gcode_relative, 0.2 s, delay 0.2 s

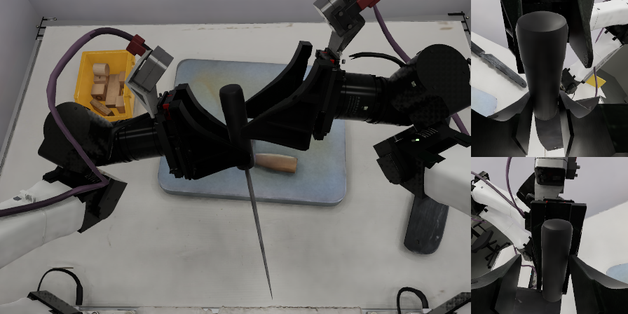R 242 1 343, 1 99 14, 84 7 -53, 56. L 226 16 298, 7 -98 17, -84 3 54, 31. Camera 1 8 736, 43 3 -90, 1 -100 -3

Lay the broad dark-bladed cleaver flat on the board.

T1 G91 G1 X-0.4 Y4.3 Z0.8 A0.0 B0.0 C0.0 S56.3
T2 G91 G1 X0.7 Y0.2 Z-0.3 A0.0 B0.0 C0.0 S0.0
